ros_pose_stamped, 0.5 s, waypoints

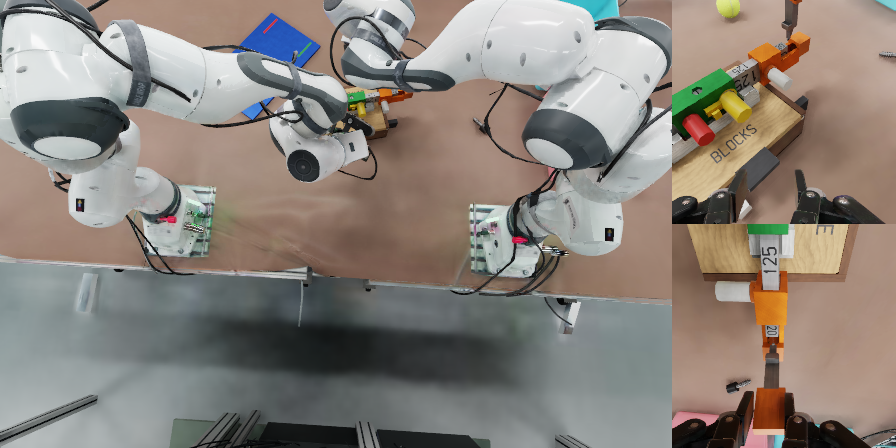R 385 -151 212, 15 -55 -82, 97 25 1, 26. L 206 -31 141, 58 -34 -74, -50 -87 0, 40. Camera -246 9 1035, 22 1 -98, 6 -100 0
right_pose: {position: {x: 0.3847, y: -0.1510, z: 0.2122}, orientation: {x: 0.586, y: 0.753, z: -0.182, w: 0.238}}
right_gripper: {position: 0.0259}
left_pose: {position: {x: 0.2061, y: -0.0305, z: 0.1414}, orientation: {x: 0.901, y: -0.241, z: 0.348, w: 0.093}}
left_gripper: {position: 0.0398}

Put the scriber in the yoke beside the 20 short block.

right_pose: {position: {x: 0.3833, y: -0.1528, z: 0.1951}, orientation: {x: 0.587, y: 0.754, z: -0.178, w: 0.236}}
right_gripper: {position: 0.0000}
left_pose: {position: {x: 0.2058, y: -0.0305, z: 0.1414}, orientation: {x: 0.901, y: -0.240, z: 0.348, w: 0.094}}
left_gripper: {position: 0.0404}
